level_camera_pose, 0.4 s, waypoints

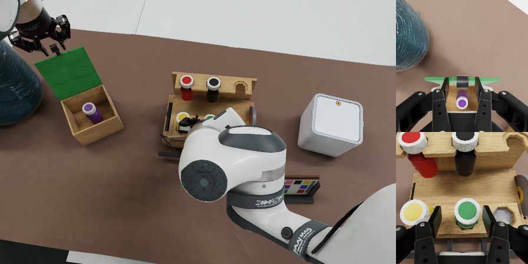R 36 620 325, 6 73 68, 99 2 -11, 59. L -383 532 498, -13 97 23, 88 0 48, 45. Camera 777, 1 91 42, 100 -1 0
R509655331506573568599502489059 L404633374487597523588500548045

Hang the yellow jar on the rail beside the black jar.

R491648327507571570599501489059 L404633374487597522588501548044
